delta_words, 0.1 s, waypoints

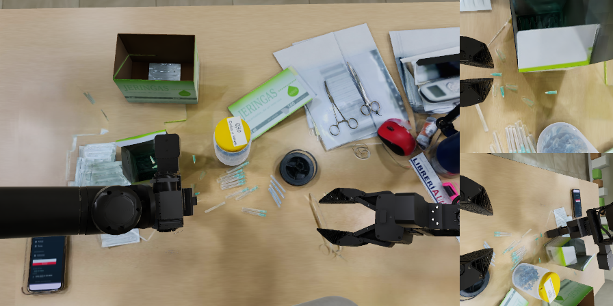R 182 787 70, -76 64 10, 13 0 99, 49. L -114 927 121, -1 99 17, 100 0 5, 13. Camera 967, 0 97 24, 100 0 0

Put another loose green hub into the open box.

R right 1 tipaway 0 open 1 L right 1 away 2 tipaway 0 close 1
